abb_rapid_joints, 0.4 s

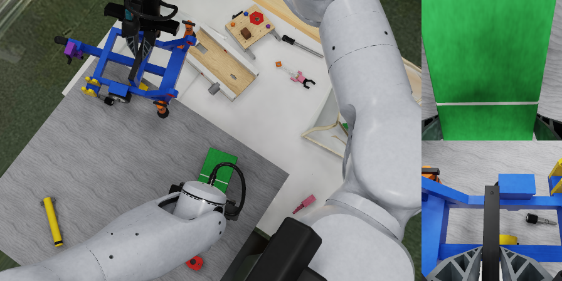R joints -9 -44 -9 -56 31 -13 79, 465 -228 300, -14 48 -87, 96 29 0, 12. L joints 8 -82 37 -113 70 -31 -39, 204 -88 177, 7 -25 -97, 97 25 0, 64. Camera 124 22 1240, 13 -19 -97, -83 -56 0
T_ROB_R: MoveAbsJ [-8.8,-44.4,-9.1,-56.2,31.5,-13.3,78.8], vmax, fine, tool0;
T_ROB_R: g_MoveTo 12.0;
T_ROB_L: MoveAbsJ [8.3,-82.2,37.1,-112.7,70.3,-31.0,-39.4], vmax, fine, tool0;
T_ROB_L: g_MoveTo 63.9;

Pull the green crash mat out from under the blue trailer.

T_ROB_R: g_MoveTo 0.0;
T_ROB_L: MoveAbsJ [9.9,-82.7,38.2,-110.9,71.8,-30.2,-38.5], vmax, fine, tool0;
T_ROB_L: g_MoveTo 23.0;
